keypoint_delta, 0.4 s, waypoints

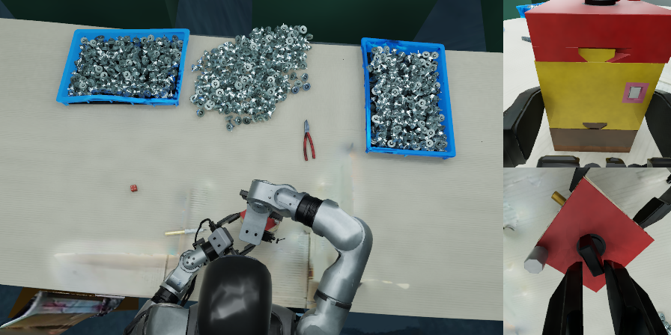R 31 1014 219, 1 100 0, -94 1 34, 15. L 6 1095 197, 85 8 52, 52 0 -85, 72. Camera 1158, 1 95 31, 100 -1 0

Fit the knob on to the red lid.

R505499499485500486510500508 L500500500478500535521500466
